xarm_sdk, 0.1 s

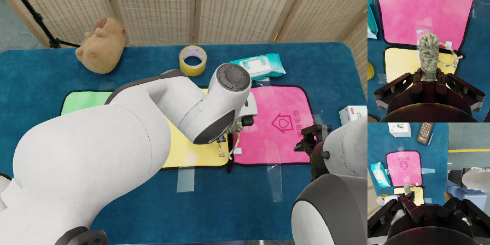R 339 -256 327, 3 1 -100, -100 2 -3, 85. L 519 -121 64, 2 0 -100, -99 -13 -2, 34. Camera 261 -25 822, 34 0 -94, 0 -100 0
right.set_servo_cartesian([338.6, -256.2, 326.6, -178.3, 0.6, -91.3])
right.set_gripper_position(849)
left.set_servo_cartesian([518.7, -120.7, 64.5, -179.1, 0.1, -82.6])
left.set_gripper_position(344)

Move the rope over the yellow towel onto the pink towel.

left.set_servo_cartesian([525.8, -171.2, 72.5, -180.2, 0.2, -81.2])
left.set_gripper_position(3)
